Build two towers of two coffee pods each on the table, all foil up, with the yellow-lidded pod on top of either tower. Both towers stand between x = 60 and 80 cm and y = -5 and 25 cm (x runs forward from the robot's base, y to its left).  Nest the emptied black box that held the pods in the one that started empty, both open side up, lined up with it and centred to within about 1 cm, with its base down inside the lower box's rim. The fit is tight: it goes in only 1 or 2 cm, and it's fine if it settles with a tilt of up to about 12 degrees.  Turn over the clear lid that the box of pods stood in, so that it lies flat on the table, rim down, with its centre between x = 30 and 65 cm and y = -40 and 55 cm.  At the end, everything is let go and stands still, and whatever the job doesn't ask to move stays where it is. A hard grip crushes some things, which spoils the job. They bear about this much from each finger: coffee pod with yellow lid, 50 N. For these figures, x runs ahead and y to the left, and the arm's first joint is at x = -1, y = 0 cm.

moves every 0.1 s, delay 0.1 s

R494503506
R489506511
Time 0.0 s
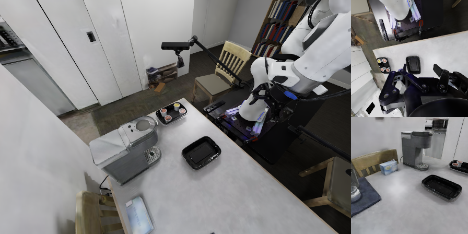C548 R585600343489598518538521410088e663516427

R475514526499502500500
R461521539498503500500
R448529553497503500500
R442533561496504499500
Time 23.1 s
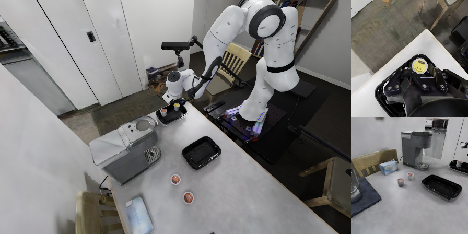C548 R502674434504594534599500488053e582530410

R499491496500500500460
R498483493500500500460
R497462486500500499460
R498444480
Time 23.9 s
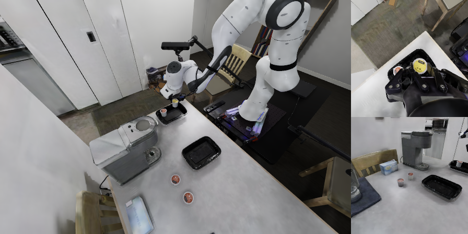C548 R499654423500594535600503493049e593522409

R536491418500493496490
R536500413501494497490
R529502410501494497490
R523500410502494498490
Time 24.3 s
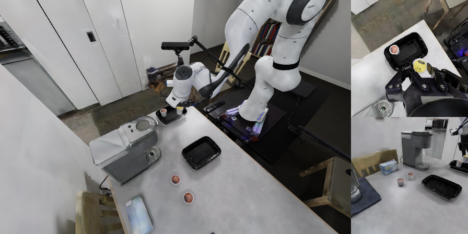C548 R507650398497594535600501505049e601518404

R516499410502494498490
R509498410502493498490
R502499408503493498490
R497503406503493498490
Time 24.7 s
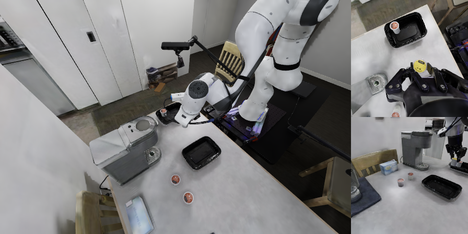C548 R514649370492593535598502518049e602519397

R495507404503493497490
R493509403503493497490
R492510402504494497490
R491510401504494498490
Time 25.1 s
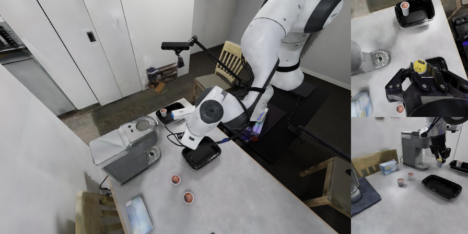C548 R515647342488593534595501531049e598523388

R491511401504494498490
R491512400504494499490
R491513401504495499490
R491514400504496499490
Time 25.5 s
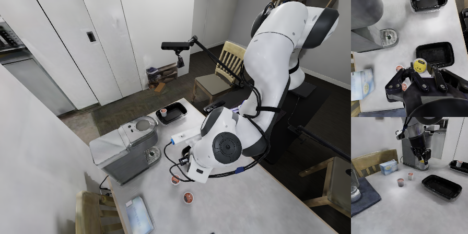C548 R516646313484593534591500542049e593533376

R491527410504498498490
R492539419504498498490
R491550444503500498490
R491555464503501498490
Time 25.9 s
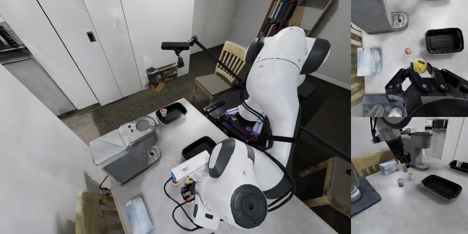C548 R516650287481592533588501547049e589548362

R491548483503502498490
R491538493503502498490
R494524497503502499490
R496514498503502499490
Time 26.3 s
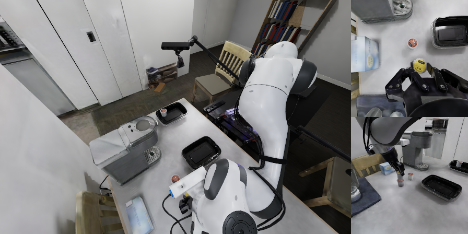C548 R515662280482593533588499548049e586561355

R498509499503501499490
R500508500503501499490
R501509501504501499490
R502510501504501499490
